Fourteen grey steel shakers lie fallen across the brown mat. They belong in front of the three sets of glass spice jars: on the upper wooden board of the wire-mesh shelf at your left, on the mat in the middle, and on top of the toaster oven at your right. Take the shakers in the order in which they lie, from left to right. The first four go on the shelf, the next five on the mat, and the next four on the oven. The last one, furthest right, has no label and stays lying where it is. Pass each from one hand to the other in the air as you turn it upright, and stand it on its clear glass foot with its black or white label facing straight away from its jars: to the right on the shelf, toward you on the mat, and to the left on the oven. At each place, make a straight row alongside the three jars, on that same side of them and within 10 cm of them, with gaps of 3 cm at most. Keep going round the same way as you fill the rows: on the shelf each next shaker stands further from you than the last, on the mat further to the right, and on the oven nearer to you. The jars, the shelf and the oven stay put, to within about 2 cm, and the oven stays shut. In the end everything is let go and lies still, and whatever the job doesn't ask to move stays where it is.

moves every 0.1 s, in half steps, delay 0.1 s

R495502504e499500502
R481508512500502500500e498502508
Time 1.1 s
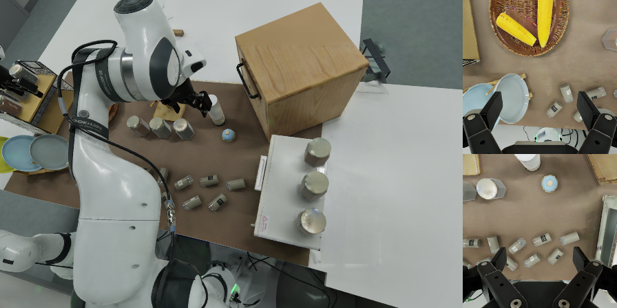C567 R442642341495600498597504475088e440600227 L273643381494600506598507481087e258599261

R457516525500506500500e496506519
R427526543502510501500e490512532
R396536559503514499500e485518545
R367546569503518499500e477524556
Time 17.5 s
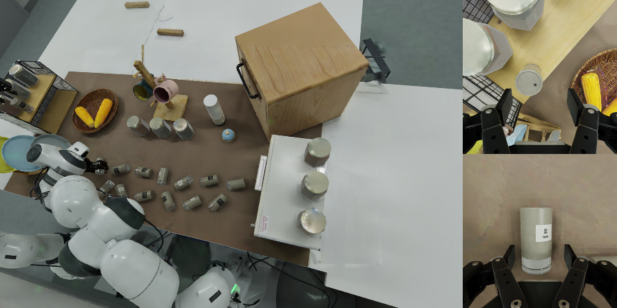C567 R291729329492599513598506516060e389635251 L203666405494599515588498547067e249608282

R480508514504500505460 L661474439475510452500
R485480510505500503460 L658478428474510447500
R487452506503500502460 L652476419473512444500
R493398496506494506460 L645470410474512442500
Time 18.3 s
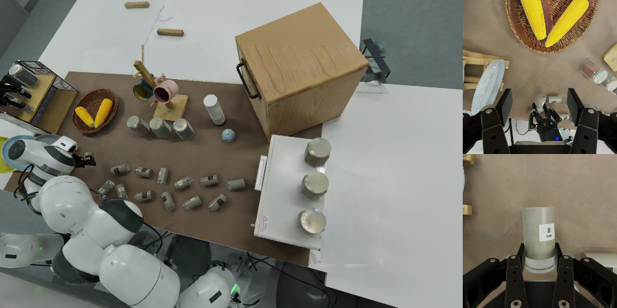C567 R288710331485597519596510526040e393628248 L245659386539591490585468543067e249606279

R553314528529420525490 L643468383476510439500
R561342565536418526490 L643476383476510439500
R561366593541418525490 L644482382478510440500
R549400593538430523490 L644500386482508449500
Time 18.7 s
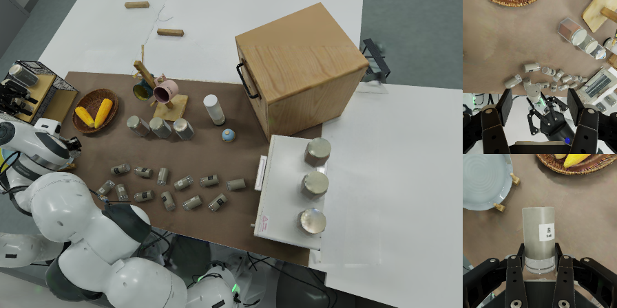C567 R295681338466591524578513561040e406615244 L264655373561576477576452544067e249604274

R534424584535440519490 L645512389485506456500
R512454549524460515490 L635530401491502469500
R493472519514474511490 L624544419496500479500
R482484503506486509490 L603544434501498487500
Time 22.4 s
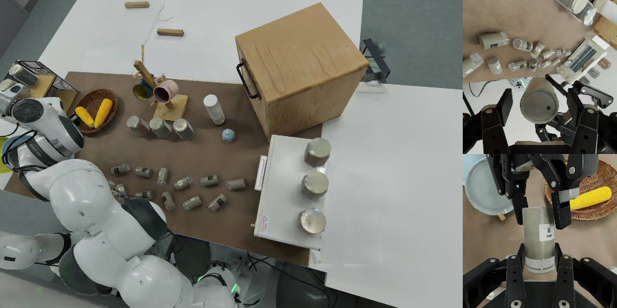C567 R301669350449582526554507584040e415614247 L296665354575558470565440546051e252598259

L500498496500500500460
L499500497500500500460
L500500496500500500460
R502500501500500500528 L499500497500500500460
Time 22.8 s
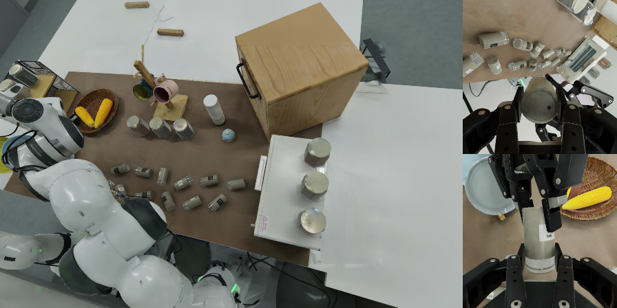C567 R301669350449582526554507584040e415614247 L296665354575558469565440546041e252598259

R500500500500500500528
R513478494500500500528 L479488511
R526458488500500500523 L457478525
R533462457496506500511 L418474562506500506490
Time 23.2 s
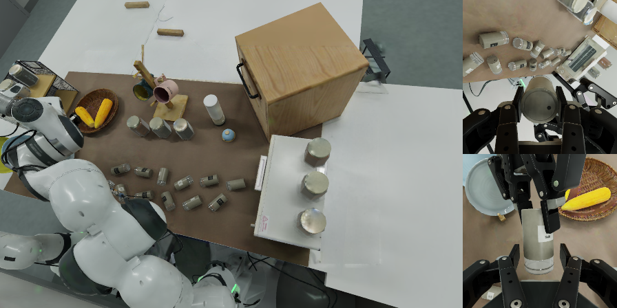C567 R301667350449582526554507584068e415613246 L295664354576558469565440546041e251599260

R539472428492512498500 L384474598513502510490
R534502401478528494500 L362488627528504524490
R529530382467544492500 L353502642539508536490
R524552379457560490500 L354512648546512544490
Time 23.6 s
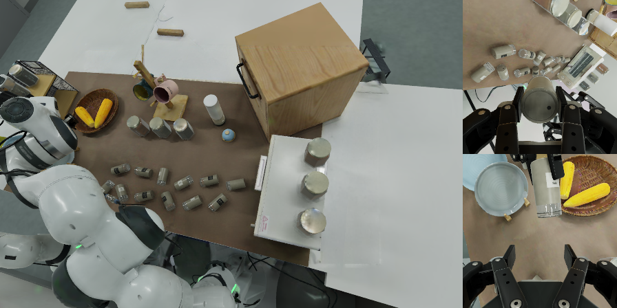C567 R303663342451584524562514577068e416609240 L278660367572566477569439540041e250601267

R519562383454570491500 L357514654551514547490
R519570392453578488500 L357516659552516550490
R518572401455582485500 L356516661552516553490
R519578411459584482500 L349516656550516556490
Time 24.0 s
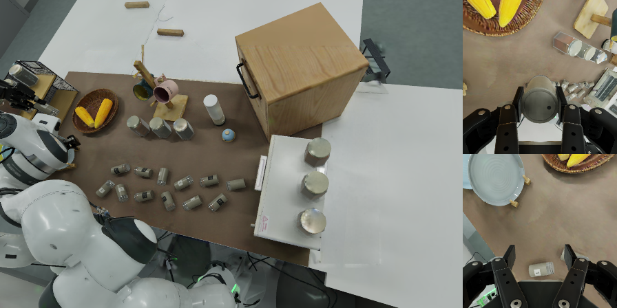C567 R302671325462591516585527546068e415606234 L258662387554584492583449521041e250605276

R518582417463586480500 L344516653547518557490
R519590427468588480500 L334514638546518559490
R517594433469588479500 L326514629544520559490
R516602447471588478500 L316516606542520558490
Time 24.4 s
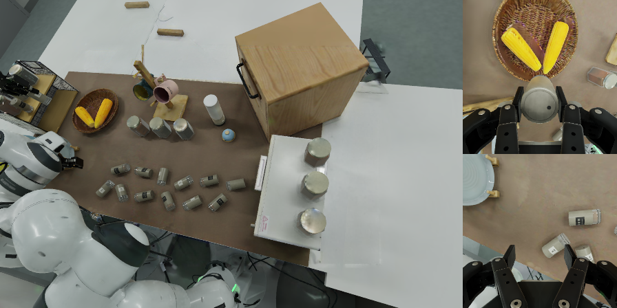C567 R302681315474596511597525507068e412606233 L239665405532594508594468507041e249609283

R513610459474588477500 L309516588537518558490
R511616474477588477500 L312528566529514545490
R507618485480588476500 L321540553519512535490
R503618495484578476500 L367556534511508521490
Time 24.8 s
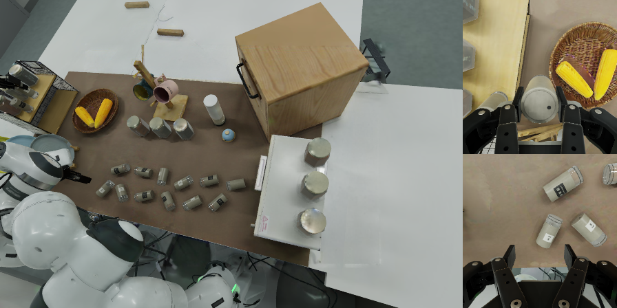C567 R304695308488599505591513461068e407609234 L213668417509597523600492496041e248612288

R501616503487566478500 L409564527508506514490
R499608506492544486500 L453558523505504510490
R499598506496528491500 L481548519504502505490
R499566506499516495500 L493530512
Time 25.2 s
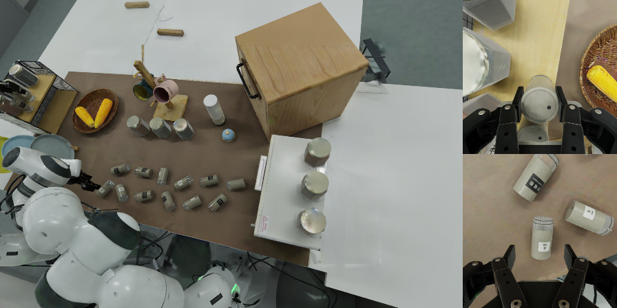C567 R304711307499600500576501435068e401615239 L200677419503597525600499494041e245615291

R497538505501508498500 L496514507
R494516506 L497502505505502503490
R494506506 L499498506506502501490
R495506504 L499498506506502501490
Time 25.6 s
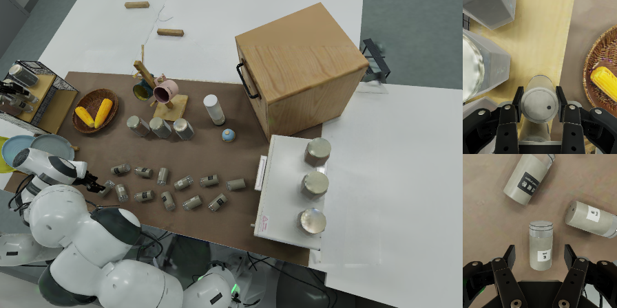C567 R305717307501600498573498432068e399618241 L199680420502597525600499494041e245616292

R496508502 L498498503
R497510501
R498510499
R499508497 L503498495
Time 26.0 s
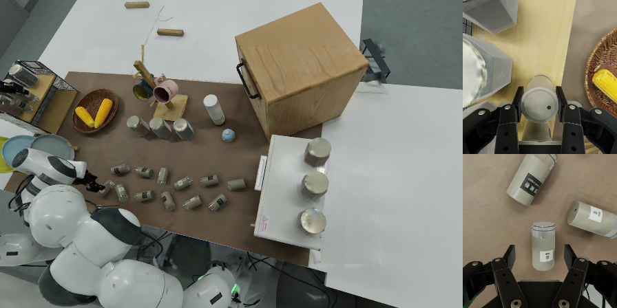C567 R304717308500600500572499431068e399618242 L199680421501596527600500493041e245616292

R502504497 L501498494
R502502497 L501498494
R502500497 L500498496
R502498497
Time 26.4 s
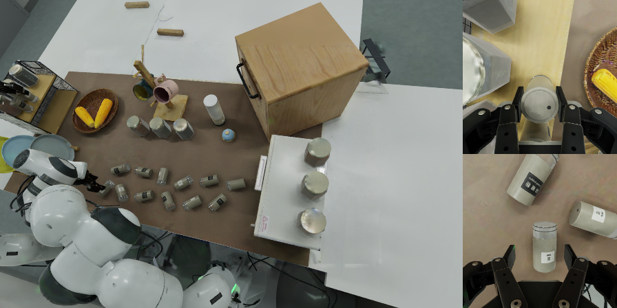C567 R304718308500600500572500431068e398618242 L199680420502596527600500493041e245615291

R502498497
R504498498
R504496498
R504496500
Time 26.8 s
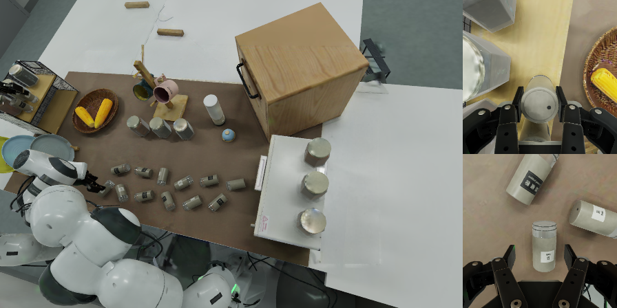C567 R304718307500600500573500431068e398618242 L199680420502596527600500493041e245615291

R504496500
R504496500
R504496500
R503496499
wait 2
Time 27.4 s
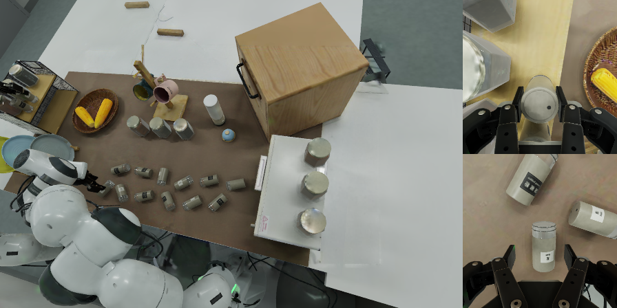C567 R304718308500600500572500431068e399618242 L199680420502596527600500493041e245615291

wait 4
R502522501 L499506502
R502544504 L499510502
R501558503 L499510502499500502514
R499566506 L499510502499500502511
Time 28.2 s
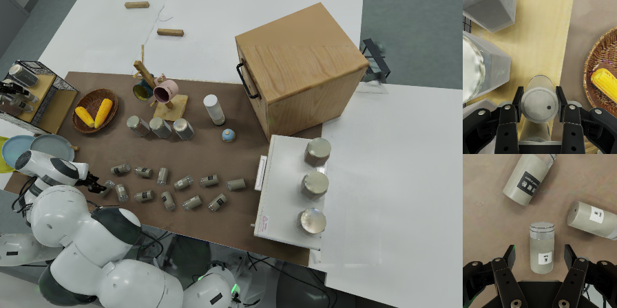C567 R305720307500600500573500431068e399618242 L199680420502596527600500493041e245615291

R496562507 L497484501499500502511
R495554509 L497456501499500502508
R494542510 L524422496498500499515
R494532510 L552398484496500495516
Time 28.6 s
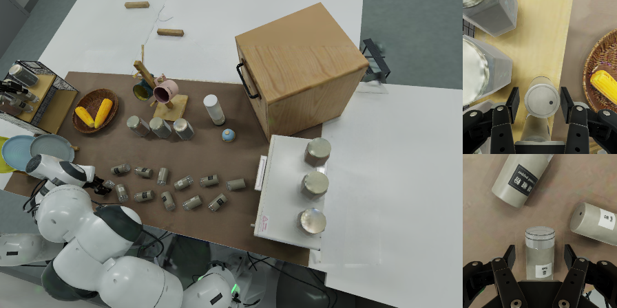C567 R305728306500600499573499432068e398620243 L199676421502596529600500493052e245615291

R495522511503502499460 L596412469494496487516
R495516511503502499460 L630436459494490480500
R495512511503502499460 L648464438492486471500
R494510510503502499460 L655484418490486466500
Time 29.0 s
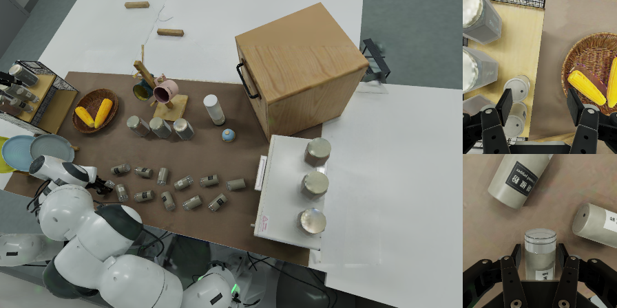C567 R305730306500600500573499431046e398620244 L212662420508595530600494493067e246611286

R495482509500502500460 L647492393489484461500
R495454509500500500460 L639490371489484456500
R495400509501506503460 L627486352489484453500
R495350504501510505490 L621482342489484453500
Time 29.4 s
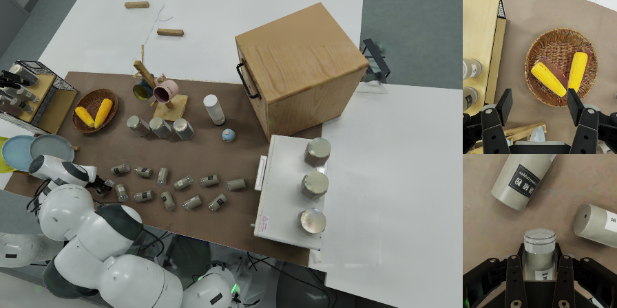C567 R304727308499600501572501431040e399619243 L234658408524593528597476499067e249604273

R499312509499532521490 L616482336487484452500
R501294514497552536490 L613482332487484452500
R504302544493566547490 L613482332487486452500
R509322571488574554490 L611480333486486454500
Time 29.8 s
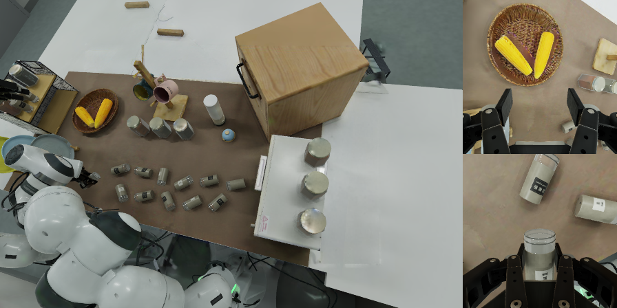C567 R302700313485599504556512418040e404613238 L249654388541587526590456505067e249598253

R504356605483576560490 L611480336484486453500
R498386630479576562490 L612480339484486453500
R491410646473574563490 L617488346483488455500
R482418657468572565490 L621494351482488456500
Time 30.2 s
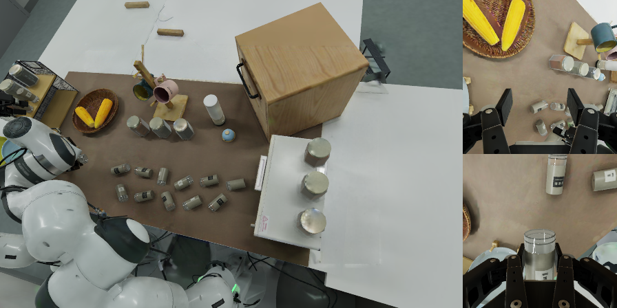C567 R304680330459591508515516402040e411609237 L264650368557579524578439512067e248597233

R472432639467558557490 L630514371483490462500
R467444620472546551490 L636532391486492468500
R464462579479528534490 L625556436490492478500
R464472544487514522490 L612572474492492486500
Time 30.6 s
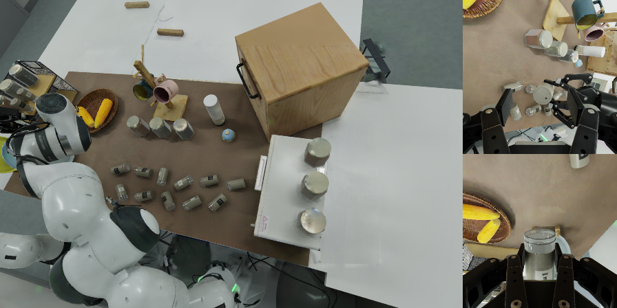C567 R304673349442580511486504401040e412612243 L283653352568571521569429517067e247599220

R468476518492506514490 L587570499494492491500
R470476507495502511490 L568560511494492494500
R473478502497500510490 L543536514494494494500
R476480502497500510490 L522516513497494493500
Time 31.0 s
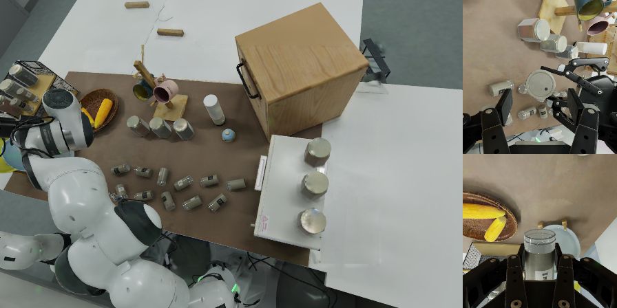C567 R303672351440579512483502401040e412614246 L293662350568570521568429518067e247600217

R480486502496500507490 L512504512497494493500
R487492502 L507500511497496493500
R493498500 L508498510497496493500
L506498509497496493500
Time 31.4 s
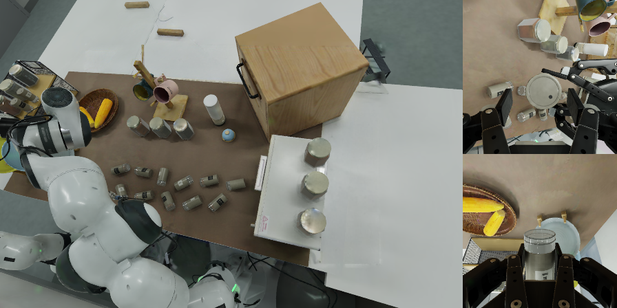C567 R300670351437577511483500402040e411615247 L294663351568570521567429519067e247599218

R502502497 L506500509496496495500
R503500495 L504502505
R505500496 L502500504
R505500496
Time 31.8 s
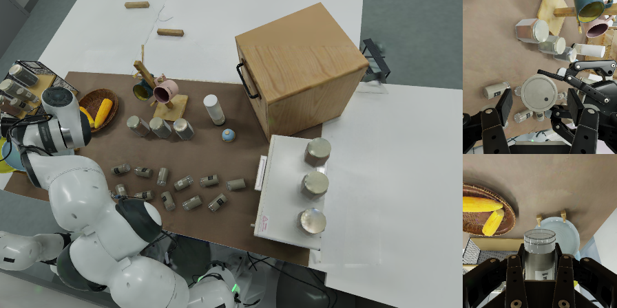C567 R300670351437577510483499401040e411616247 L295664352569569521565427521067e246599219

R504500498 L499496502
R505500499 L499496502
R505500499 L499496502
R505500499 L499496502
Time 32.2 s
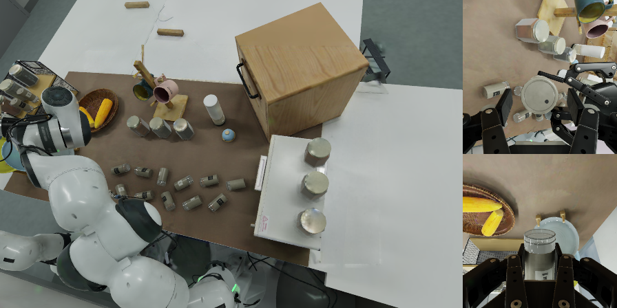C567 R300670351437577510483499401040e411616247 L295664352570569521565427522067e246599219

R505500499
R505500499
R505500499
R505500499
R505500499
R505500499
R504500498
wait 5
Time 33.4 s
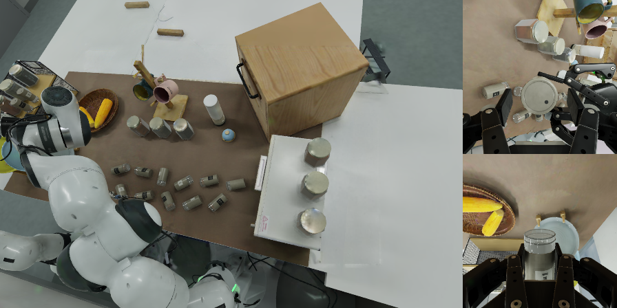C567 R300670351437577510483499401040e411615247 L295663352570569522565427522067e246599219

hold
hold
hold
hold
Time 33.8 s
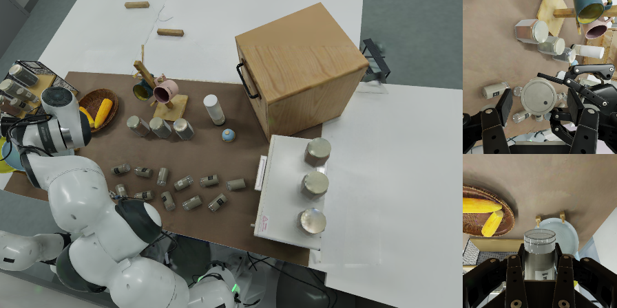C567 R300670351437577510483499401040e411615247 L295663352570569522565427522067e246599219

L501500498500502500460
L501500498500502500460
L501500498500502500460
L500500500500502500460
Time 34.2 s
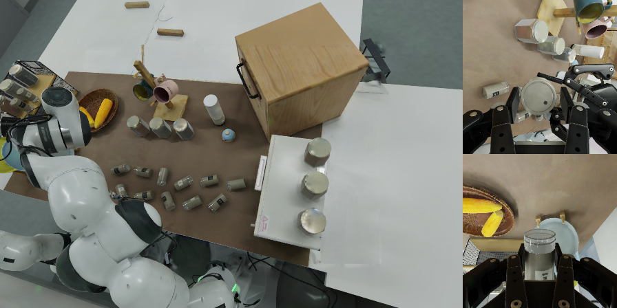C567 R300670351437577510483499401040e411615247 L295663352570569521565427522040e246599219

L501500498500500500460
L501500498500500500460
R497500501502500501528 L501500498500500500460
R497500501502500501528
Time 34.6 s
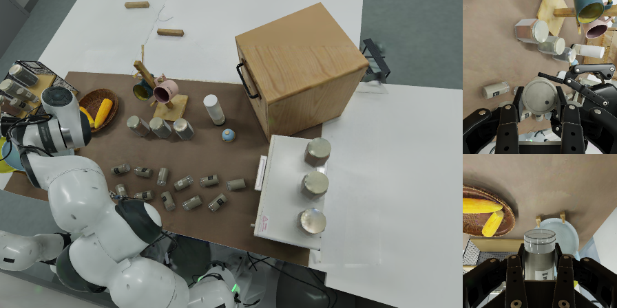C567 R300670351437577510483499401040e411615247 L295663352570569521565427522040e246599219

R513482498502500501528 L479484504
R528464496502500501523 L458466507
R547464484501498498511 L421456546501498505490
R561472469 L392454582501496510490
